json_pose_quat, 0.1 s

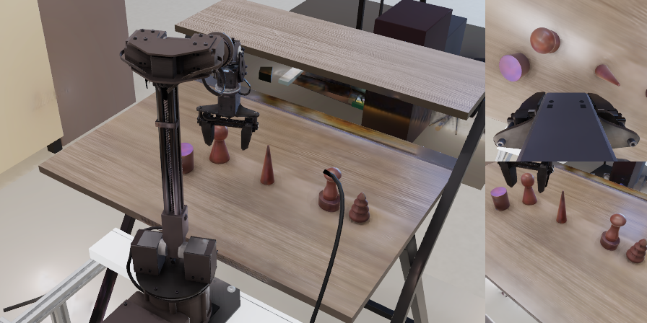R 273 103 92, -1 1 -100, 38 -93 -1, 49. Camera -452 -395 680, 68 44 -59, 54 -84 0
{"arm": {"position": [0.273, 0.103, 0.092], "rotation": [0.004, -0.981, -0.193, 0.006], "gripper": 0.049}}

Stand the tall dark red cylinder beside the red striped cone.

{"arm": {"position": [0.273, 0.144, 0.088], "rotation": [0.006, -0.981, -0.194, -0.004], "gripper": 0.050}}
